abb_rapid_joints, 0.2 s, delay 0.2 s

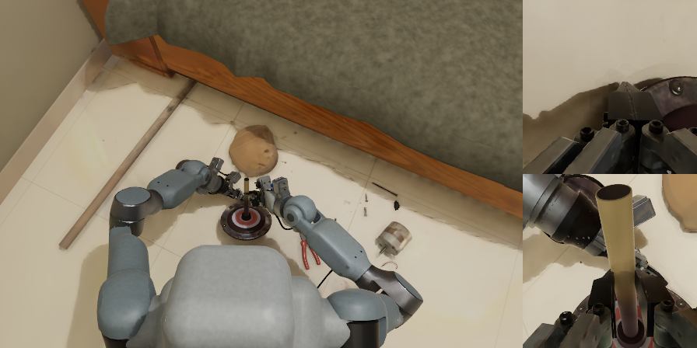R joints -52 57 -15 102 63 -41 15, 418 18 189, 39 57 -73, 45 -80 -38, 16. L joints 12 -71 74 -39 -93 35 31, 439 23 13, -11 -60 -79, -35 -72 60, 0. Camera 33 -37 1484, 33 0 -94, 2 -100 0
T_ROB_R: MoveAbsJ [-52.3,57.4,-14.8,102.5,63.2,-40.7,14.9], vmax, fine, tool0;
T_ROB_R: g_MoveTo 16.3;
T_ROB_L: MoveAbsJ [12.4,-70.8,73.8,-38.8,-92.8,35.4,30.8], vmax, fine, tool0;
T_ROB_L: g_MoveTo 0.0;

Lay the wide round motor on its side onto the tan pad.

T_ROB_R: MoveAbsJ [-36.8,55.3,-25.7,93.8,81.0,-41.3,18.7], vmax, fine, tool0;
T_ROB_R: g_MoveTo 0.0;
T_ROB_L: MoveAbsJ [12.4,-70.9,74.5,-38.8,-92.5,35.6,31.0], vmax, fine, tool0;
